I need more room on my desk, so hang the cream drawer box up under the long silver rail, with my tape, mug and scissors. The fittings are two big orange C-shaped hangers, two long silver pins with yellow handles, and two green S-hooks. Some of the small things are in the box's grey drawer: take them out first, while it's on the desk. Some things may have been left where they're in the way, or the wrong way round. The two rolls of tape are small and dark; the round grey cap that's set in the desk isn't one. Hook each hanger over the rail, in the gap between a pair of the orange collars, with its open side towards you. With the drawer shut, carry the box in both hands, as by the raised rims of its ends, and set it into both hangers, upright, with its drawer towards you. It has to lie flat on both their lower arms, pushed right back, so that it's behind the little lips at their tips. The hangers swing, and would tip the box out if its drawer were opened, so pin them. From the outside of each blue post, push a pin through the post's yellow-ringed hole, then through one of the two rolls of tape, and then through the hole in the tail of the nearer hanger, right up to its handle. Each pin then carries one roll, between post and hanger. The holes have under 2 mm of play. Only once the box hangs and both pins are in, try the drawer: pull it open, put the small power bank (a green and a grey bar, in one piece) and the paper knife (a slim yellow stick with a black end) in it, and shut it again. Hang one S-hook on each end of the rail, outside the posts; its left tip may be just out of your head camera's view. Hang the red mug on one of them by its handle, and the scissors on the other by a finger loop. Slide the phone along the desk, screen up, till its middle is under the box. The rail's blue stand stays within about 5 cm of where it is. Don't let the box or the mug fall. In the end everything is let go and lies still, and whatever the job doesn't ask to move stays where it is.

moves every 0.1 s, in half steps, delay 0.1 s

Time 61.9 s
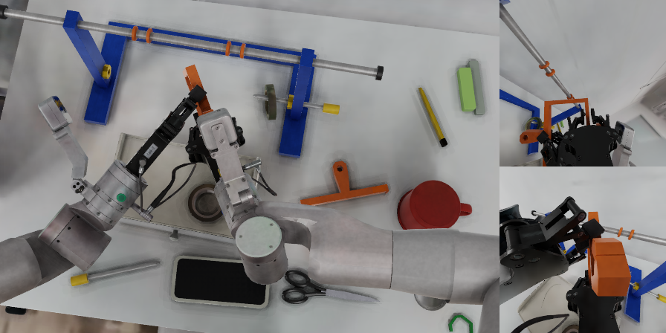C575 R481736332466539586593500537014e581698266 L482707331564481574514407465018e376692243

hold
L493502493
L486504486
L483508482
L485510482
L478512473
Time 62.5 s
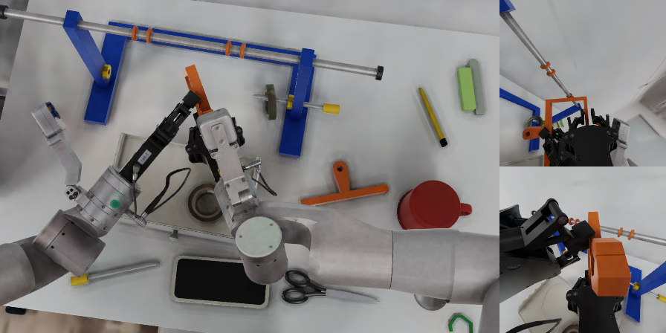C575 R481736332466539586593500537014e581698266 L480707328564481574514408464018e375689241

L469516464
R501486492 L466524472501500510500
R503472481498500498490 L468530484502502518500
R499480476493496495490 L460544500509504533500
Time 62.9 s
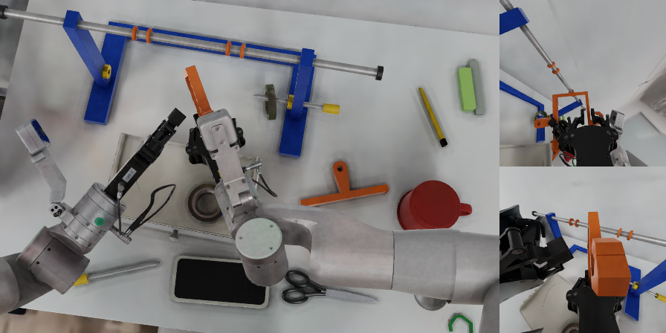C575 R481735331467540585593500536014e581698266 L475709322565482574517409463018e373682238

R496494474491494491490e501508496 L449558509513504547500
R501512482486494488490e501508496 L436570517516504556500
R502528486480492487490 L432572518519506562500
R517524504478490485490 L434568517516504558500
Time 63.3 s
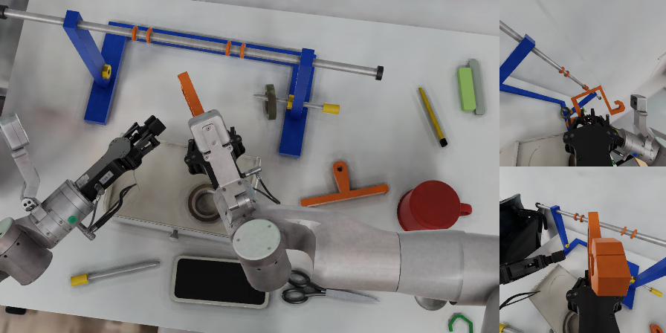C575 R481735326466550580591497541014e582697266 L465721323572498569545425452018e371674236

R529512520478490487490 L439560514515502552500
R541498533484494490490 L453546513511502539500
R545492534489494491490 L463536509508502527500
R534508530493496495490 L480520505504500516500
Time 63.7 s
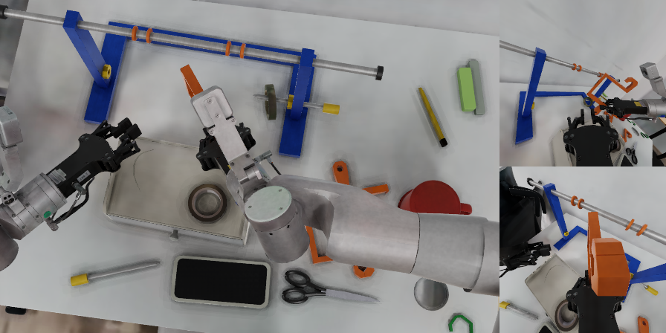C575 R485738328465565568587496549014e586692267 L454732326572515568565449443018e370669235

R524526527 L490506503
R512550516e499524490
R508566511
R505562507494506499490
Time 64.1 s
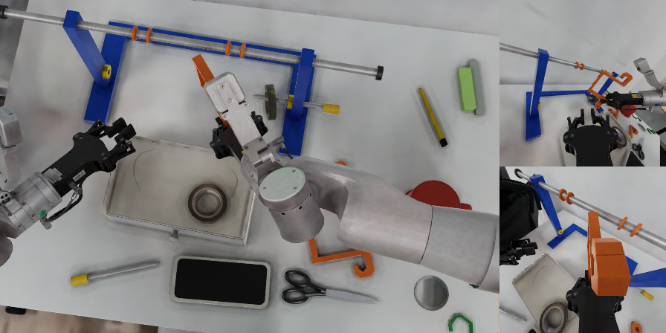C575 R489743333465565567586495550014e588692266 L453733326571518568567453443018e370668235

R503548506494512499490
R502522512496526503490
R500510514496538503490
R494502515496542503490e436546501
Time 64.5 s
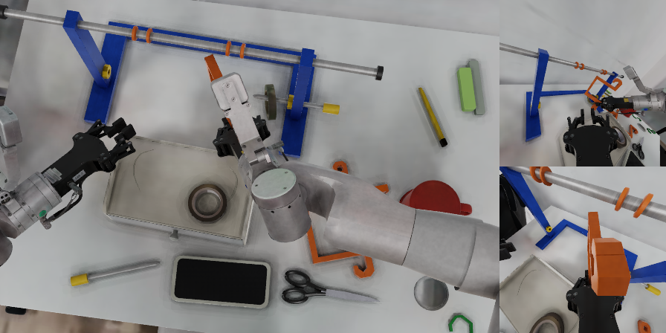C575 R492750336475567570593496536014e583697265 L453733326571518568567453443018e370668235

R492502513495544505490e427544500
R493504511493546507490
R494502513493546505490
R492502513494542503490
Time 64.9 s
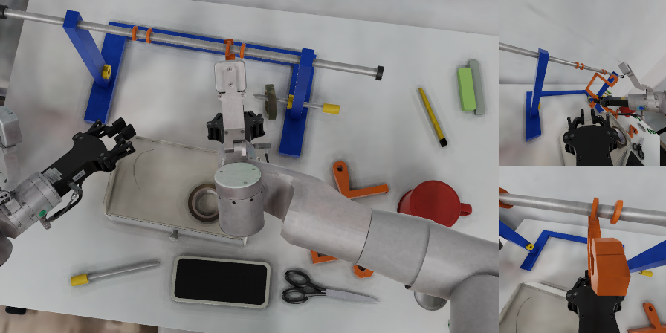C575 R492751339498570571600500503014e569701267 L453734326571518568567453443018e370668235

R500482528502536498490e430350576
R507462539511516492490
R499476522507502495490
hold
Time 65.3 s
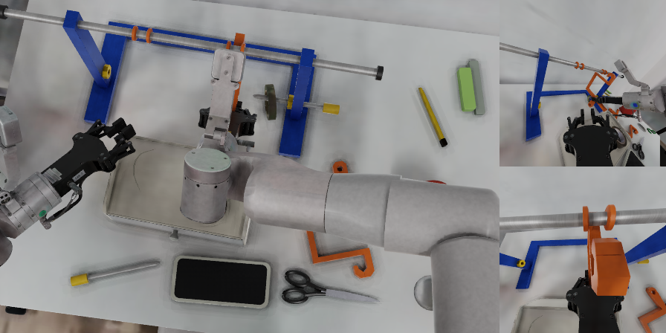C575 R492750341511571569598501483014e559683278 L452734326571518568567453443018e370668235

hold
hold
hold
hold
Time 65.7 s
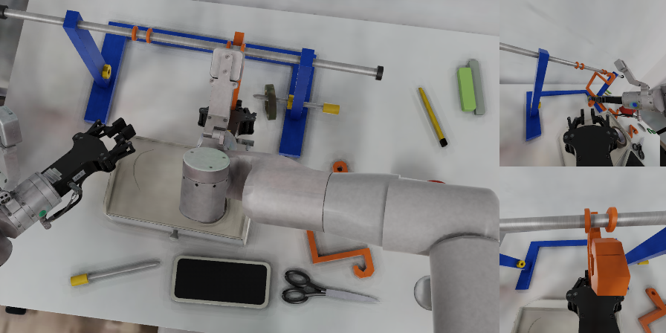C575 R492750342512571569598501483014e559683278 L452734326571518568567453443018e370668235

hold
R503496508
R504492516500500502490
R505486520
R507484521e501472508
